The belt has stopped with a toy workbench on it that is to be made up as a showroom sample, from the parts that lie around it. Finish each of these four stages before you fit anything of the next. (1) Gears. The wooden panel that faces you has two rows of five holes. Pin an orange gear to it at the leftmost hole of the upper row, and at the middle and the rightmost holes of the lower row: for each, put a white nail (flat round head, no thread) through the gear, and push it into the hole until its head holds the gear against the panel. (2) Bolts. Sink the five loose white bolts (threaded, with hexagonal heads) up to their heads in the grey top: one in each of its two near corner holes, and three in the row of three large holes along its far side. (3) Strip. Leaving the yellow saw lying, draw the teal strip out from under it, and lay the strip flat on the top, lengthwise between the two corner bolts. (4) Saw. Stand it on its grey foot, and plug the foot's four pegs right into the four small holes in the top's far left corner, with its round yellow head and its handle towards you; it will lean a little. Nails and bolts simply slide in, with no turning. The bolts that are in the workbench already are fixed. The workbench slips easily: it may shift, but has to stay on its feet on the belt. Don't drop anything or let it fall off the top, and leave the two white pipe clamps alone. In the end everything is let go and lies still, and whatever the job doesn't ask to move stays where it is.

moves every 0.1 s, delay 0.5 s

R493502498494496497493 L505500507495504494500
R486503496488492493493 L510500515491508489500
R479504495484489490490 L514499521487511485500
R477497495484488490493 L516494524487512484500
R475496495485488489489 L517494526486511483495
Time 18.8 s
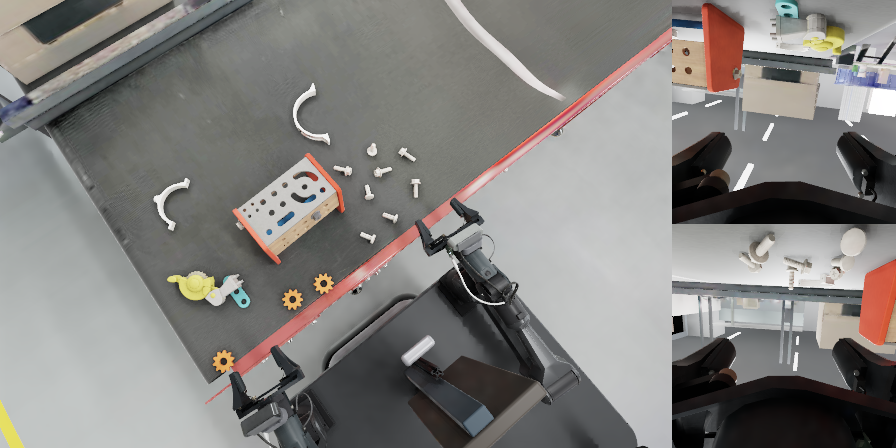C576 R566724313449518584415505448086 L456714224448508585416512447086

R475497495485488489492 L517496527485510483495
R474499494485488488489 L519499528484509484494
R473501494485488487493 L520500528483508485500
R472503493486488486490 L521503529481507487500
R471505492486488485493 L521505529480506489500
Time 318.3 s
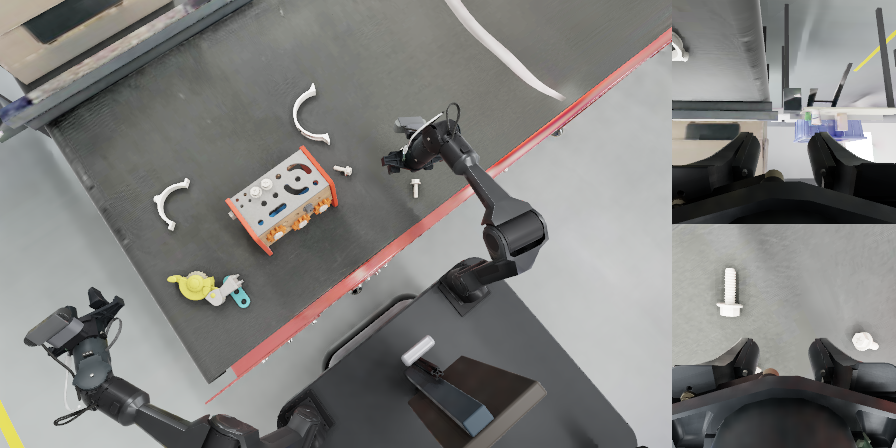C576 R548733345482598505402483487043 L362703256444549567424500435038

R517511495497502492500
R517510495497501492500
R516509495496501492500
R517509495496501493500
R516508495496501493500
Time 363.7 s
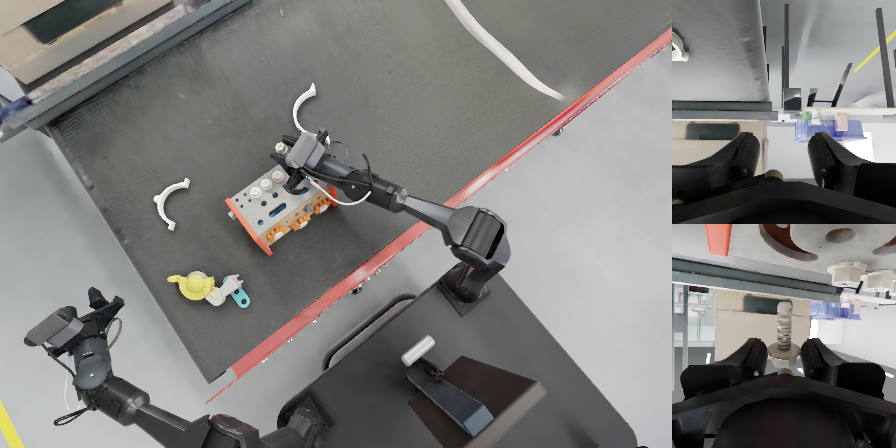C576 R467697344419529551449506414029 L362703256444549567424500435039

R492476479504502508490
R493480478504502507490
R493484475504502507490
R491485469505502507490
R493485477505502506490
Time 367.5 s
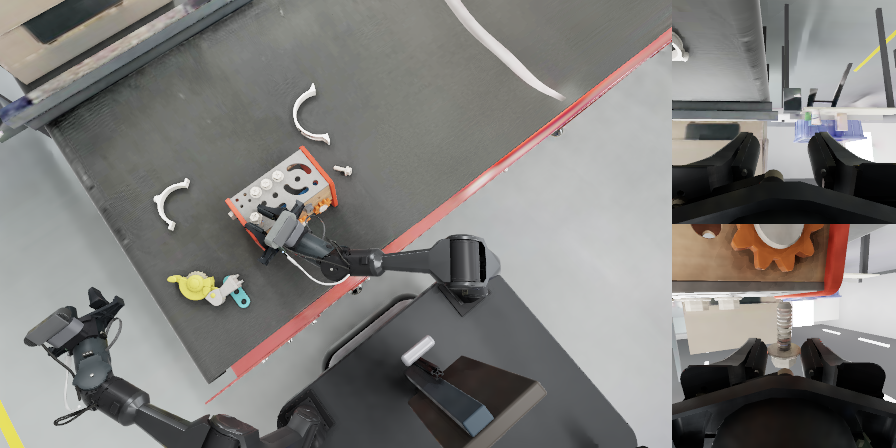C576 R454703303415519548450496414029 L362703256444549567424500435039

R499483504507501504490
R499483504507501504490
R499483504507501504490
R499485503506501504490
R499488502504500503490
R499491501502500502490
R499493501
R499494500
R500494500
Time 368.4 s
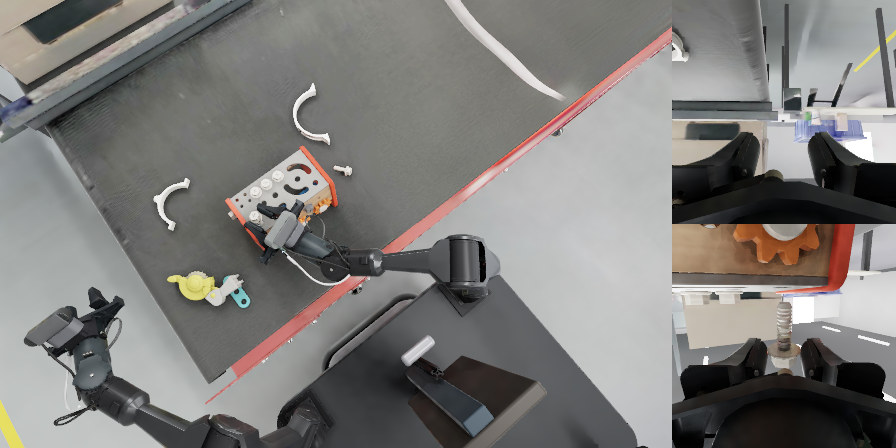C576 R453702304415516549450498414029 L362703256444549567424500435039

R500494500
R500495501
R500495501
R500494500
R500495500
R500494500
R500495500
R500495500
R500498500
R499501500
R500503501
R500506501
R500507501
R500507501
R501504501
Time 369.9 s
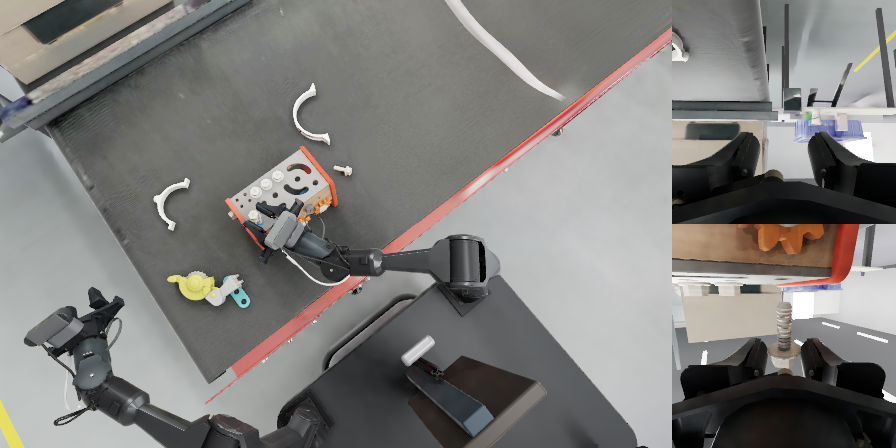C576 R453700304414514550450499413029 L362703256444549567424500435039

hold
R501498502
R501497502
R501497502
R501497501
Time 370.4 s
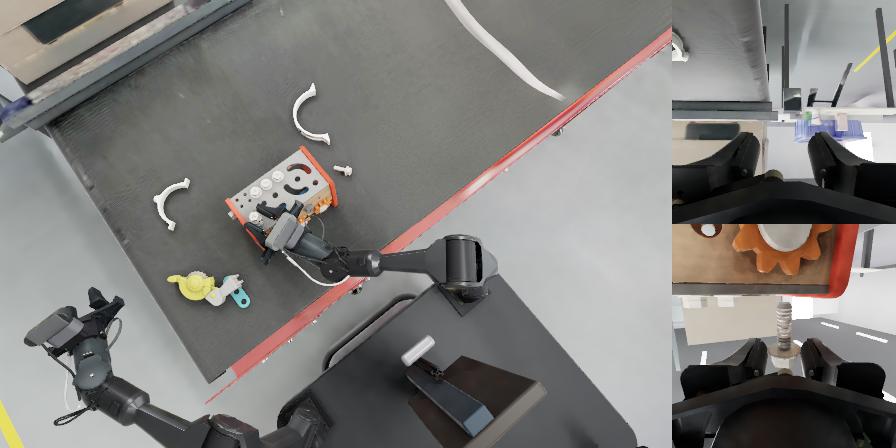C576 R453704304414514549450499413029 L362703256444549567424500435039

R501497501
R501497501
R501497502
R501497502
R501498502
R501498501
R501498501
R500498501
R500498501
R501501501
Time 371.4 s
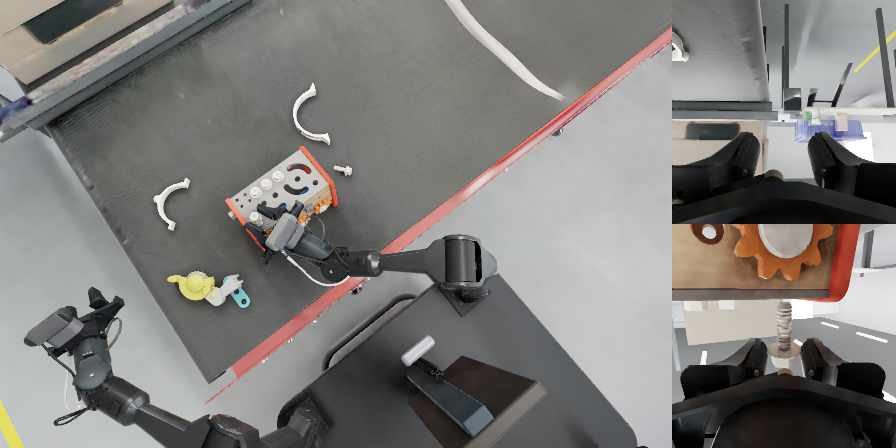C576 R453704304414514549450499413029 L362703256444549567424500435039

R501503501
R501505501
R501507501
R500505501
R499505502
R498506502
R497507503
R496507503
R495507503
R497508502
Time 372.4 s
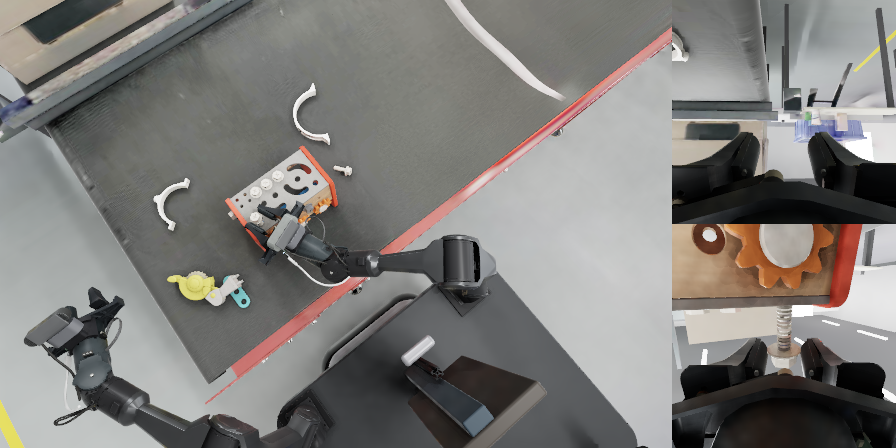C576 R453705304414512550450499413029 L362703256444549567424500435039

R500503501
R502501500
R503503498
R502502499
hold
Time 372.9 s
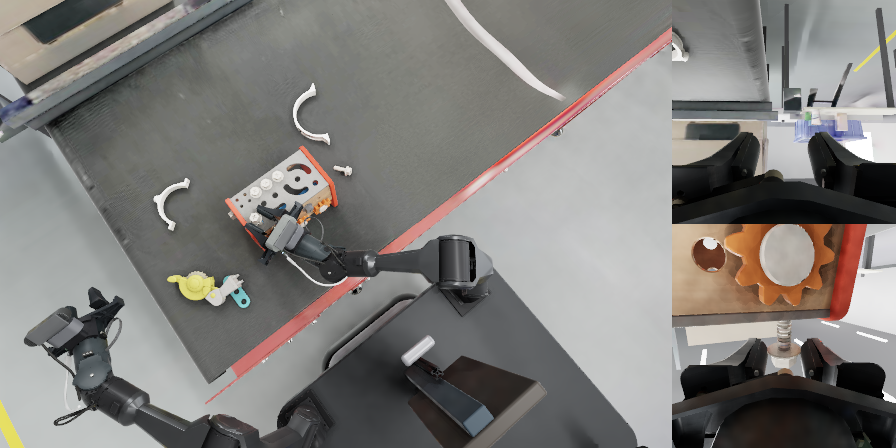C576 R452708304414513550450500413029 L362703256444549567424500435039

R501497501
R501497501
R501497502
R501497502
R501497502
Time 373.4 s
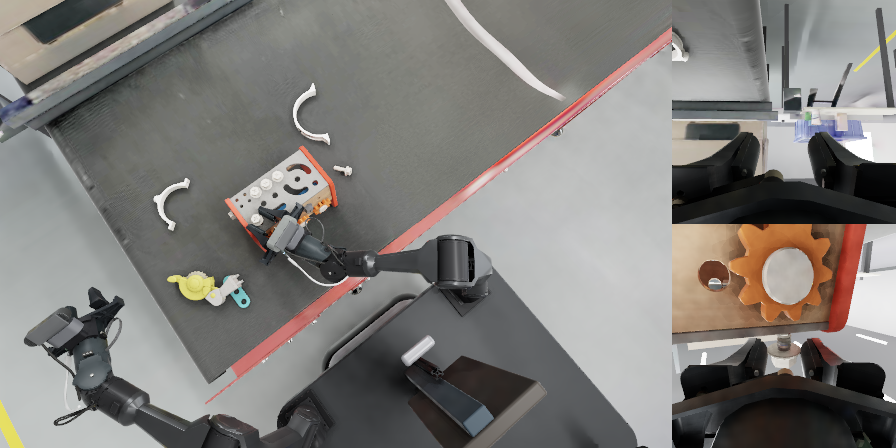C576 R453710304414514549450499413029 L362703256444549567424500435039

R501497501
R501497501
R501498501
R501498501
R501498501
R501498501
R501498501
R501498501
R501498501
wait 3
R500503500
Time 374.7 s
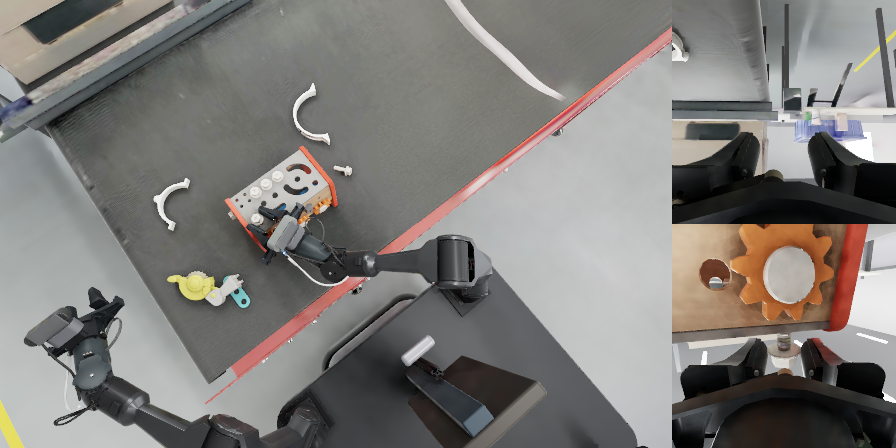C576 R453710304414514550450500413029 L362703256444549567424500435039

R501507500
R501506500
R500506500
R500504500500500499514
R500503500500500499511
R500503500500500499509
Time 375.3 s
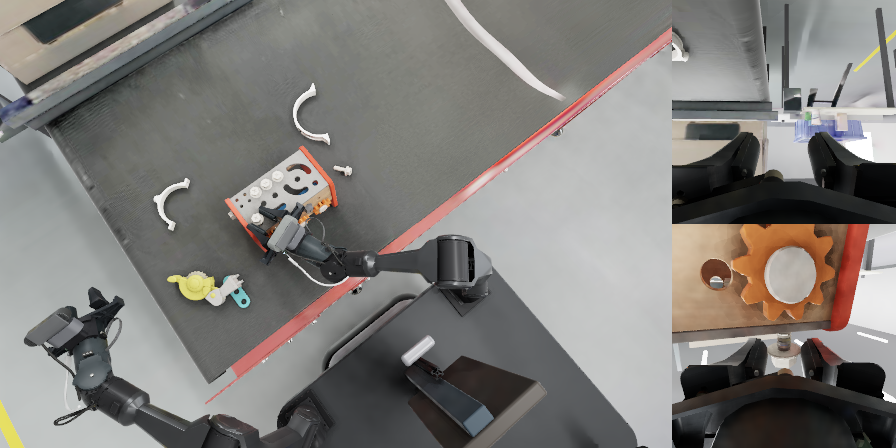C576 R453710304414513550450499414029 L362703256444549567424500435039

R500503500
R499503500
R499502500
R507492496
R514483492
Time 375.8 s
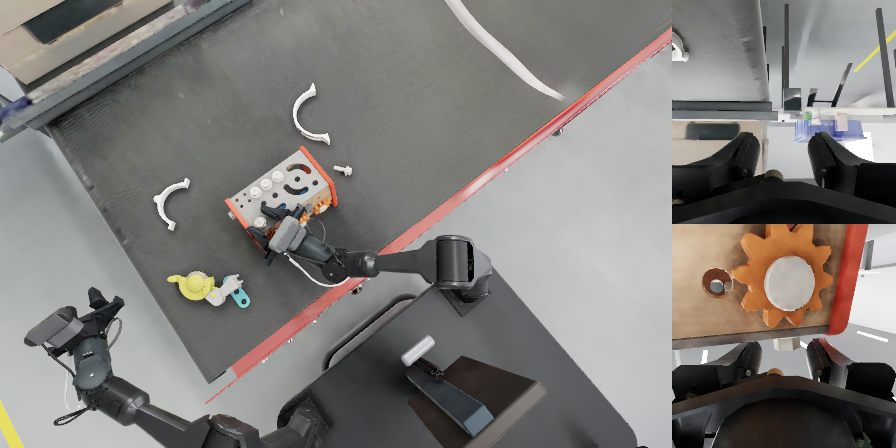C576 R453710304414513550450499413039 L362703256444549567424500435039

R516474502499500499500
R513468512497498499500
R509466530496496498500
R507465545495495496500
R511461551496493495500
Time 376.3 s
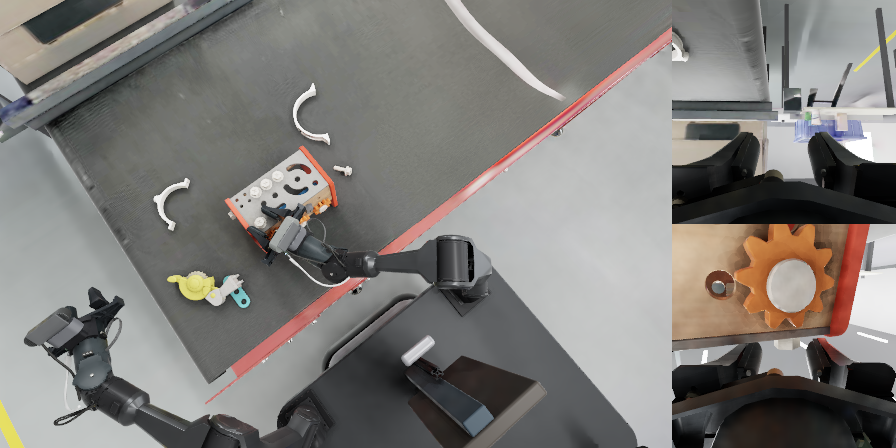C576 R454710304414513550450500414039 L362703256444549567424500435039

R516459549497492494500
R521465540498492493500
R524471532498493492500
R525477526497494491500
R528484524496495490500
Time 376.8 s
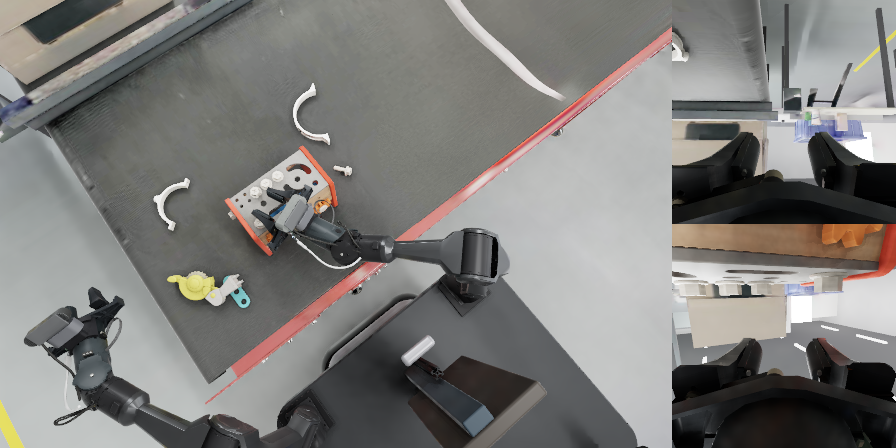C576 R459698314413517547452497412039 L362703256444549567424500435039

R532489524495497488500
R534492523494498488500
R535498521493499487500
R536504520492500486500
R532507516492500488500
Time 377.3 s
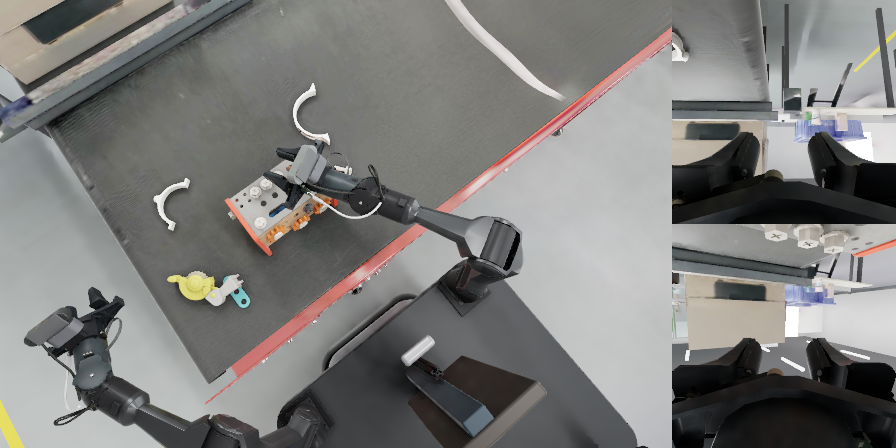C576 R467686331412527539460502409039 L362703256444549567424500435039

R531514514491501487500
R530519513490502487500
R526519510490502489500
R523525509489502489505
R522531509488501488505
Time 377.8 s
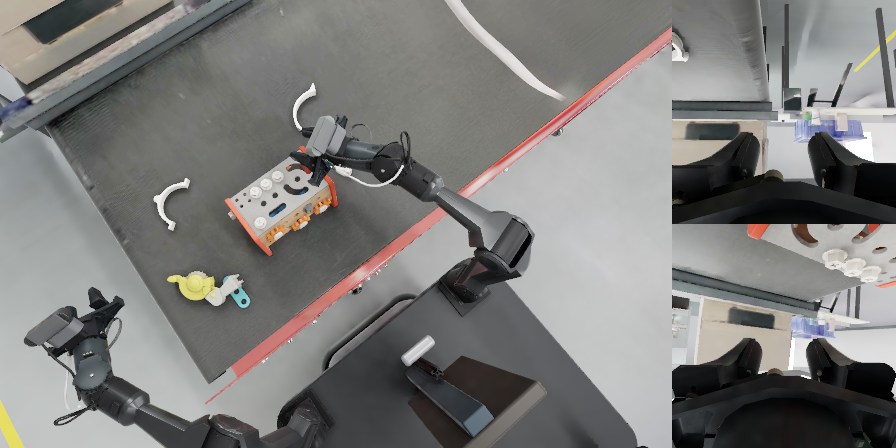C576 R482686342420547537462507408039 L362703256444549567424500435039

R519533508488501488500
R518538506487501488500
R516541504487501488500
R515542502486501488500
R514545500485500488500
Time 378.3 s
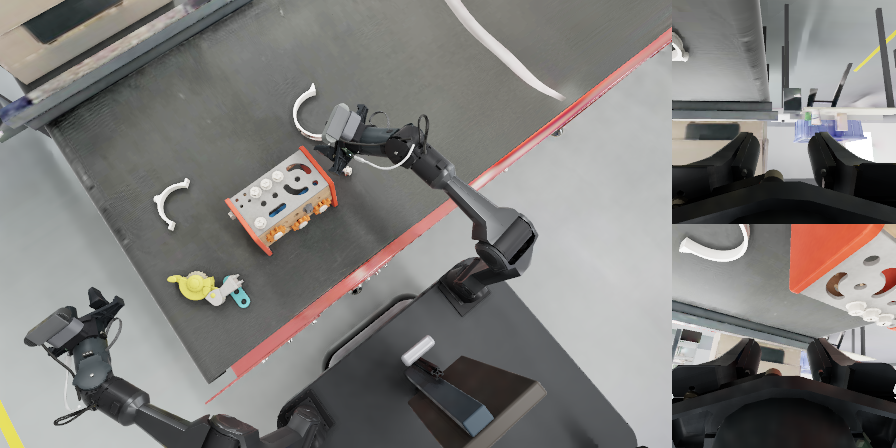C576 R495693349432563536460510409042 L362703256444549567424500435039

R513547498485500488500
R513548497485500488500
R512549494485499489500
R512550491484499489500
R511549489484498489500
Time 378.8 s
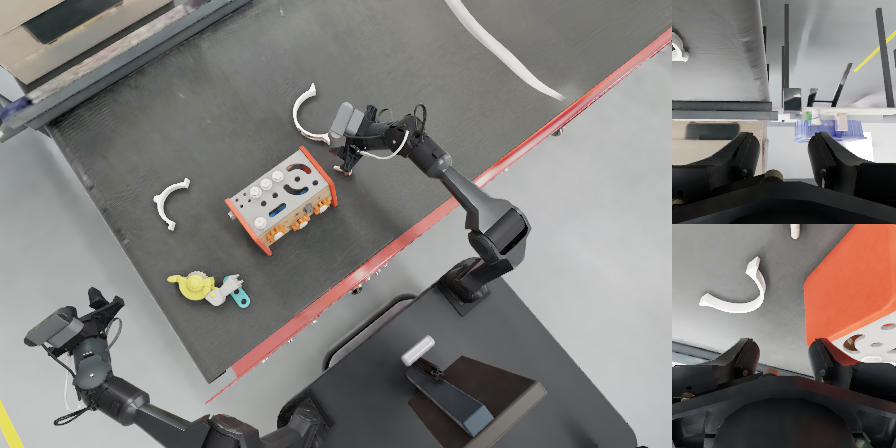C576 R504706353446578531460509409043 L362703256444549567424500435039

R508538487486498492500
R507533485487498493500
R506529484488498494500
R506529483488498495500
R506527483488498495500
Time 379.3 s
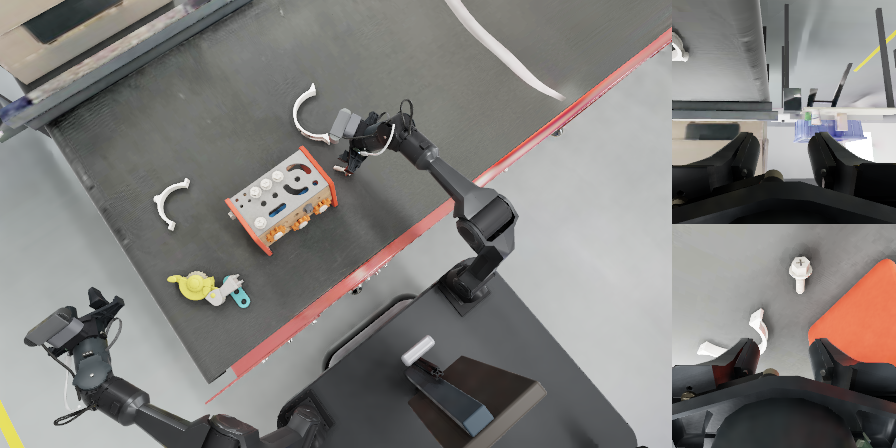C576 R509723356460589523460505408043 L362703256444549567424500435039

R506524483488499496500
R505520484489499496500
R505518484489499496500
R505518484489499497500
R505518483489499497500
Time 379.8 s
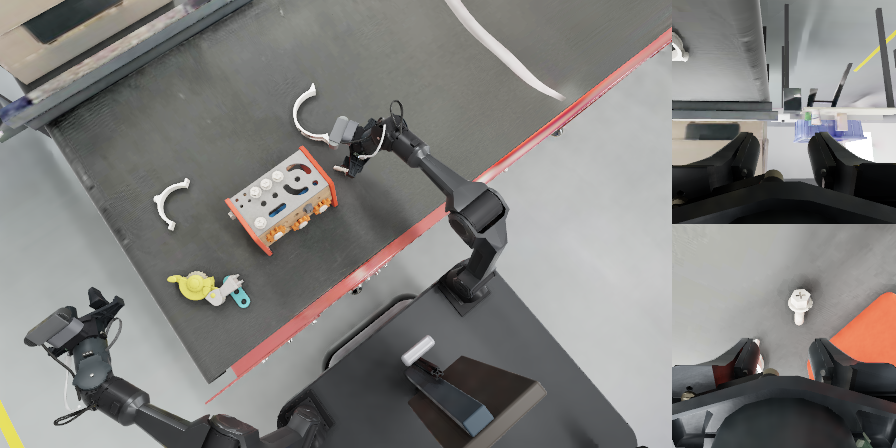C576 R512733355467593516462503407043 L362703256444549567424500435039

R505517483489499497500
R504514483490499497500
R503511484490499498500
R503510484491500498500
R503509484491500498500
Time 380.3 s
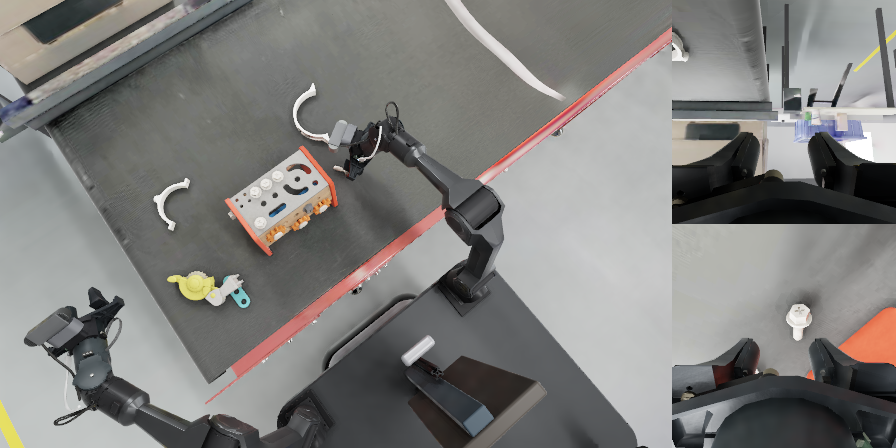C576 R513737355470594514463502407043 L362703256444549567424500435039

R503508484491500499500
R502508483490500499500
R502508483490500499500
R502508484491500499500
R502508484491500499500
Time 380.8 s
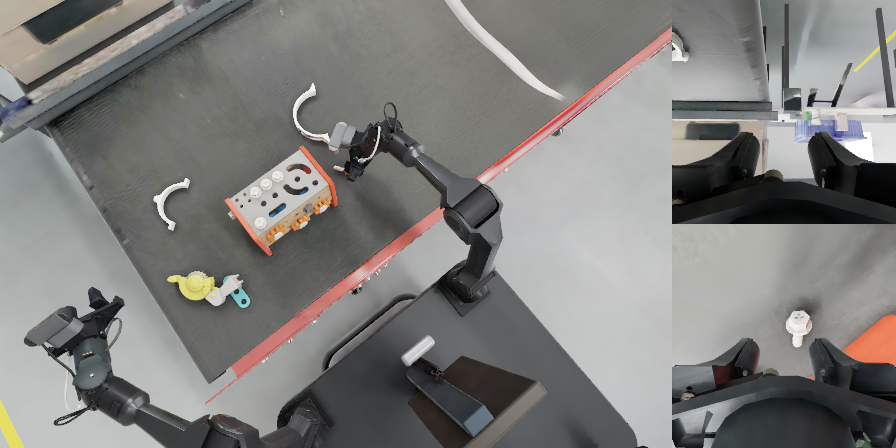C576 R513739354471595513464501407043 L362703256444549567424500435039

R502508484490500499500
R502508484490500499500
R502507484491500499500
R502507484491500499500
R502507484491500499500
R502507484491500499500
R502507484491500499500
R502506486491500499500
R501505490493500500500
R501503494496500500500
R500501498
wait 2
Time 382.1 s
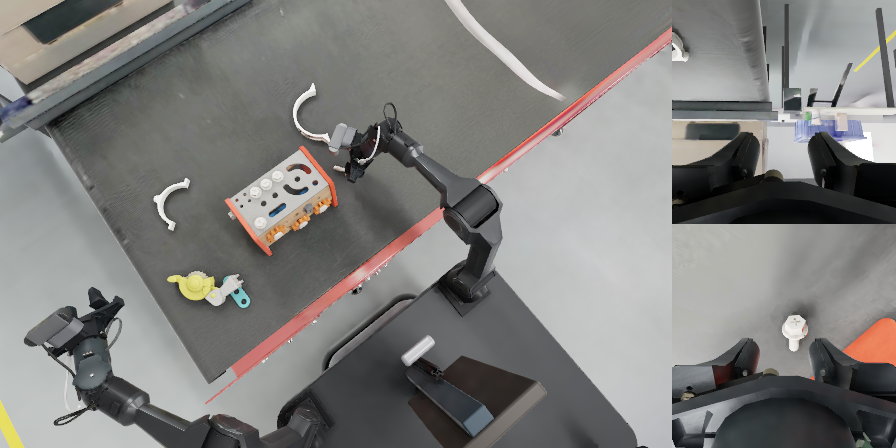C576 R513740353472596509464499407043 L362703256444549567424500435039

hold
hold
hold
hold
hold
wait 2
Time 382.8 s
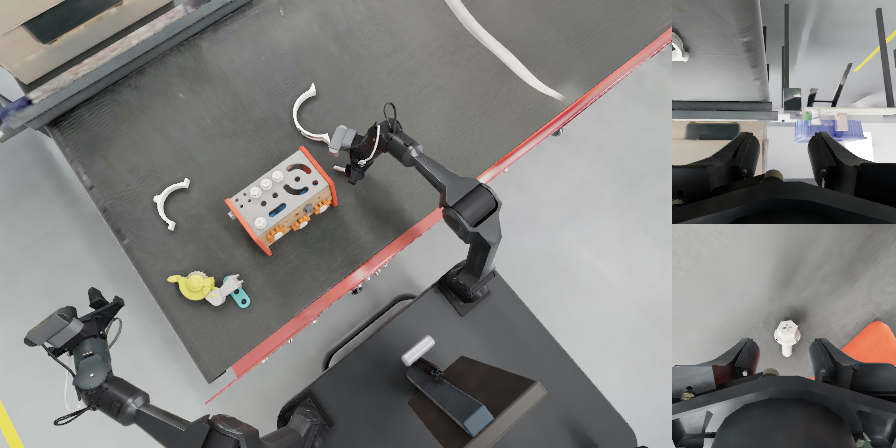C576 R514741351473596506464495407043 L362703256444549567424500435039

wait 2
R497508500
R495515501
R495516501
R494517500
R495515500
R495514500
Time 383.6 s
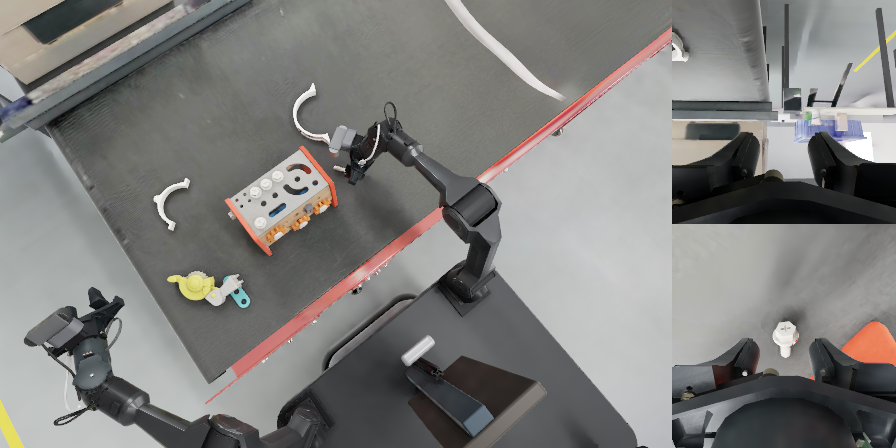C576 R514741351473596505464494407043 L362703256444549567424500435039

R495512499
R495508498
R495508498
R495508499
R496510499
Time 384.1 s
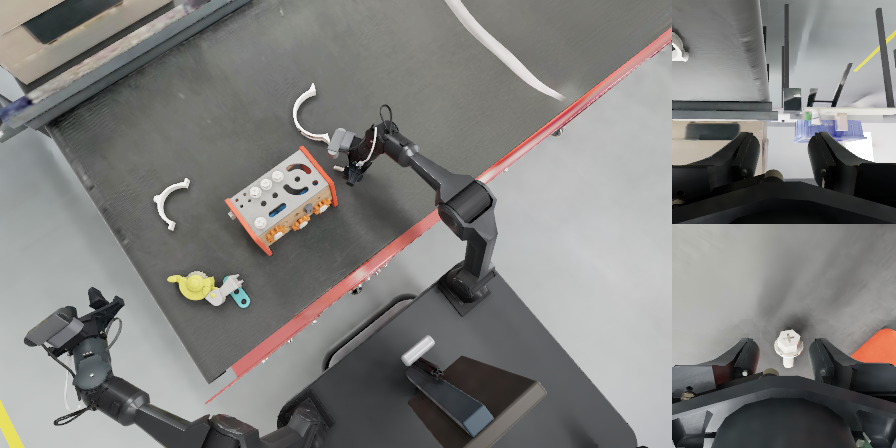C576 R513747352473596504463494407043 L362703256444549567424500435039

R496509499
R497506499
R497503498
R498501498
R498501498
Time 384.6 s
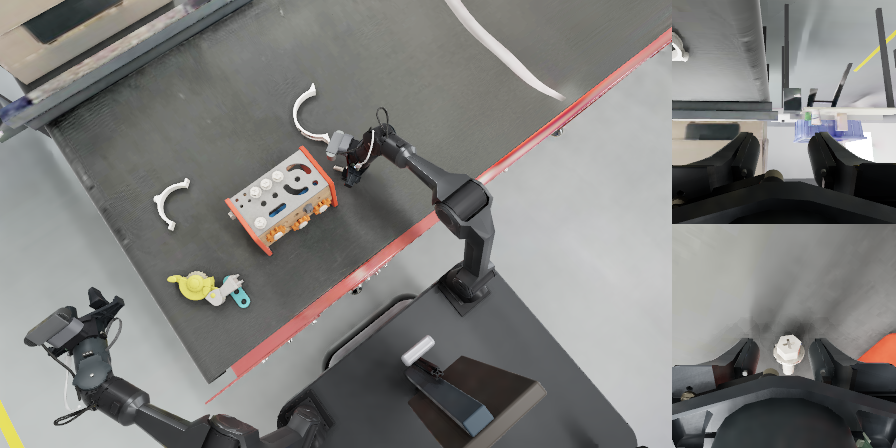C576 R512750352473596504463494407043 L362703256444549567424500435039

R498501498
R498501499
R498501498
R498500499
hold
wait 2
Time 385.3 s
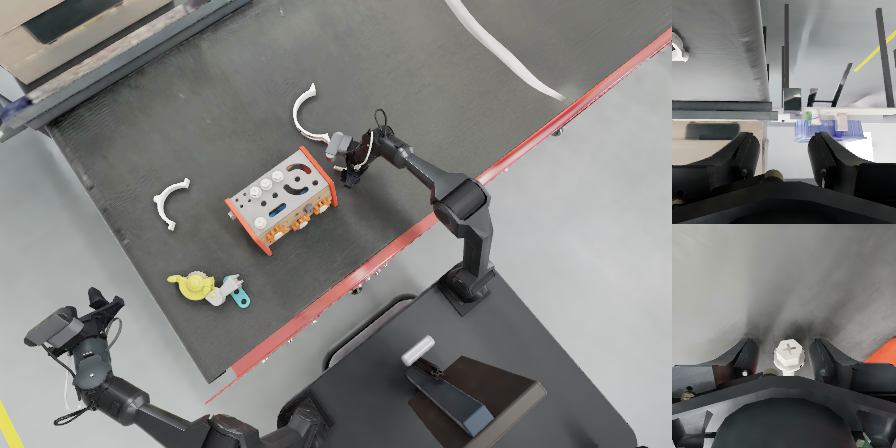C576 R512752352473596504463494407043 L362703256444549567424500435039

hold
hold
hold
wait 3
R500499500500501500460
R500499500500501500460
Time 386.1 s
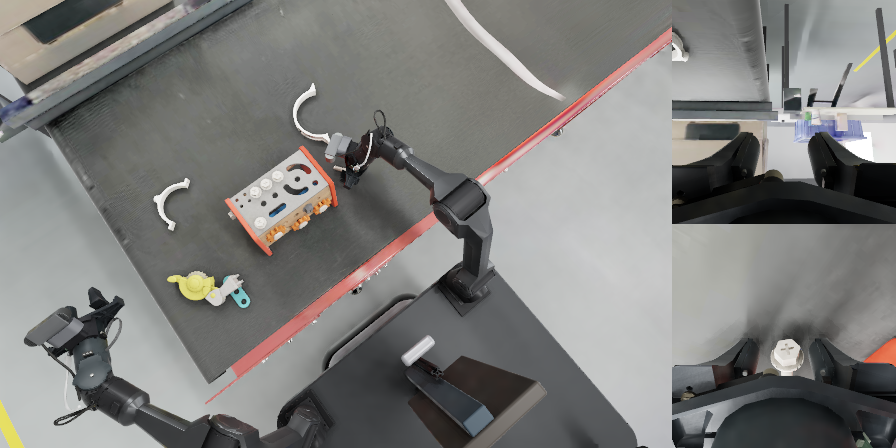C576 R511752351473596505463494407043 L362703256444549567424500435039

R500499500500501500471
R500499500500501500472
R500499500500501500472
R500499500500500500472
R503491500 L513506503499501497500
R506484499500501500490 L527512506498502494500
